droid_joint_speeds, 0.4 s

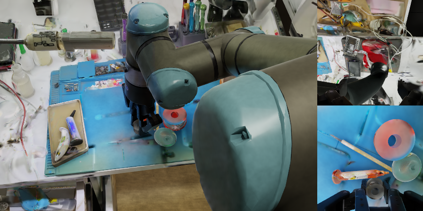R joints 103 -61 100 -128 -82 -100, 550 2 19, -6 13 -99, -92 -40 0, 31. L joints 110 -114 106 -110 -100 18, 371 522 416, 48 -1 -88, 1 100 -1, 87. Camera -7 -3 845, 59 -5 -80, -13 -99 -4

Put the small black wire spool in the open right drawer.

[-0.02, -0.19, 0.02, 0.18, 0.00, -0.02, 0.74, 0.00, 0.00, 0.00, 0.00, 0.00, 0.00, 0.01]
